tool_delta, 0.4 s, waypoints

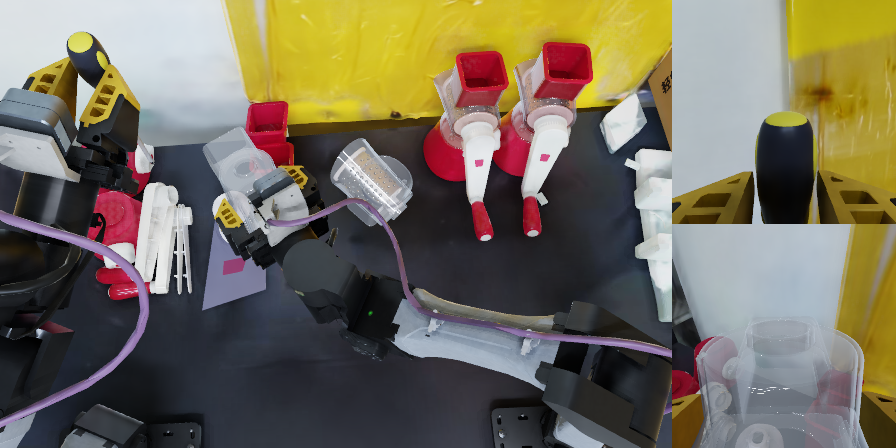R -100 733 292, -54 15 83, 84 1 55, 73. L -204 451 281, 21 -21 96, 98 3 -20, 27. Camera 969, 0 95 32, 100 0 0

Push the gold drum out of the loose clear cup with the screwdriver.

R438538463500449495460 L478497494498492499473
